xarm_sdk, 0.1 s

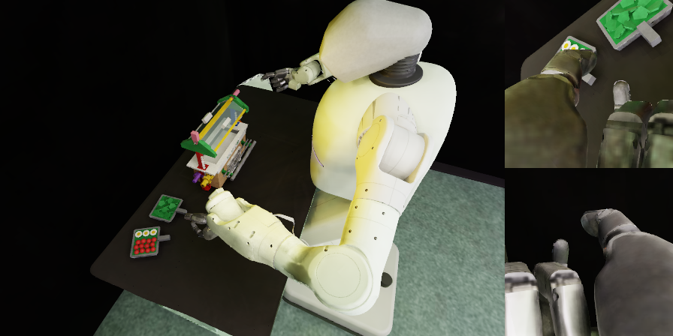R 488 -404 183, 84 54 -5, -32 58 75, 26, tips -32 -79 199, -28 -109 198, -15 -76 100, 4 -80 92, 22 -87 79. L 480 357 109, 94 -23 -25, -28 -11 -95, 32, tips -34 85 195, -34 125 195, -12 79 98, 5 80 91, 24 86 80. Camera 148 690 863, 22 -61 -76, -94 -34 0
right.set_servo_cartesian([488.2, -404.2, 183.0, 93.8, 41.4, 125.0])
right.set_gripper_position(232)
right.move_thumb(-31.5, -79.2, 198.8)
right.move_index(-27.5, -109.3, 198.1)
right.move_middle(-15.5, -75.8, 99.6)
right.move_ring(3.7, -80.2, 92.2)
right.move_little(22.1, -87.1, 79.2)
left.set_servo_cartesian([480.0, 357.1, 109.1, -104.9, -9.7, -101.4])
left.set_gripper_position(284)
left.move_thumb(-34.5, 84.6, 195.0)
left.move_index(-33.6, 124.9, 194.9)
left.move_middle(-12.2, 79.2, 97.7)
left.move_ring(5.3, 80.2, 91.3)
left.move_little(24.5, 85.7, 80.5)

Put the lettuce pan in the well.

right.set_servo_cartesian([488.1, -404.1, 183.0, 93.8, 41.5, 125.0])
right.set_gripper_position(255)
right.move_index(-27.4, -109.1, 198.0)
right.move_little(22.0, -87.3, 79.1)
left.set_servo_cartesian([478.2, 350.2, 100.3, -106.1, -17.7, -97.0])
left.set_gripper_position(277)
left.move_middle(-12.3, 79.3, 97.6)
left.move_ring(5.3, 80.3, 91.1)
